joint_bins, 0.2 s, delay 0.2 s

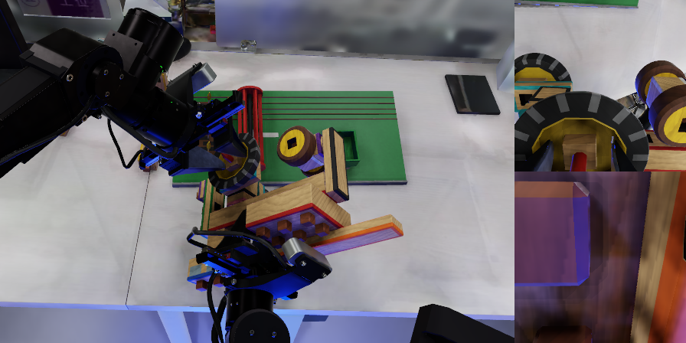R joints 68 110 40 78 66 41, 292 2 160, 100 4 3, 5 -66 -75, 31. L joints -25 101 99 -57 32 -41, 353 39 220, 14 -66 -74, 8 -73 68, 37. Camera -1 -2 701, 57 1 -82, 8 -100 4

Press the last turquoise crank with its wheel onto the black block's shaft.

128 129 128 129 128 127 0 130 127 131 120 128 131 110
